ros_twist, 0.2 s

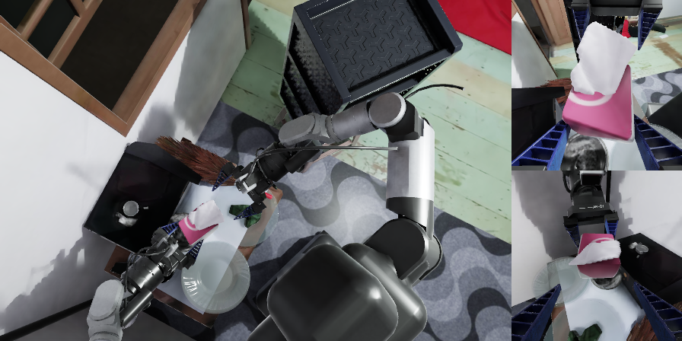R 344 -8 276, 8 94 -35, 100 -8 0, 103. L 354 120 245, 8 -86 -50, -100 -9 0, 76. Camera 231 -25 1362, 11 -10 -99, -68 -73 0

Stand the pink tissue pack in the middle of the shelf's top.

right_twist: {linear: {x: 0.006, y: 0.036, z: -0.014}, angular: {x: 0.00, y: 0.00, z: 0.00}}
right_gripper: {position: 0.103}
left_twist: {linear: {x: -0.005, y: -0.001, z: -0.005}, angular: {x: 0.00, y: 0.02, z: -0.02}}
left_gripper: {position: 0.036}
